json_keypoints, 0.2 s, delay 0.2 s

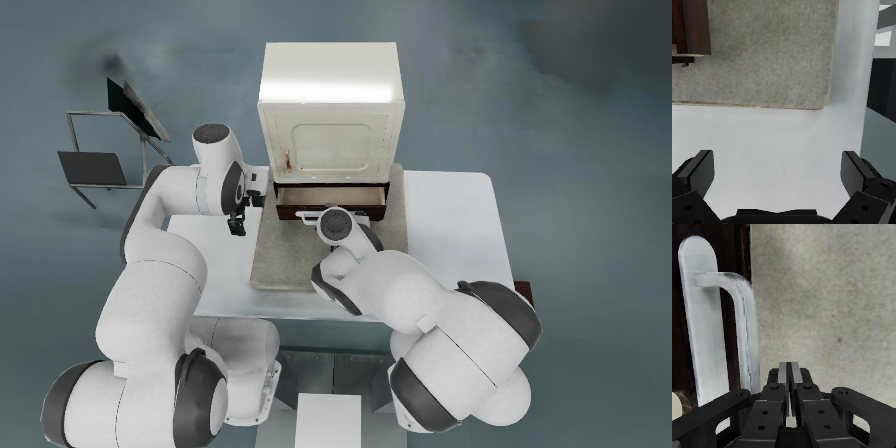R 366 10 181, 44 2 -90, -90 -2 -44, 2. L 333 255 299, 0 2 -100, -100 -2 0, 85. Camera -169 -2 1163, 50 1 -87, 3 -100 1
{"right": {"points": [313.0, 7.8, 289.3, 375.4, 10.0, 186.2, 356.0, 9.5, 176.7]}, "left": {"points": [333.5, 253.1, 418.7, 280.7, 254.2, 298.9, 385.7, 255.8, 298.6]}}

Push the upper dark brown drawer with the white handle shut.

{"right": {"points": [351.1, 8.5, 290.8, 413.9, 10.2, 188.1, 395.6, 9.7, 178.9]}}
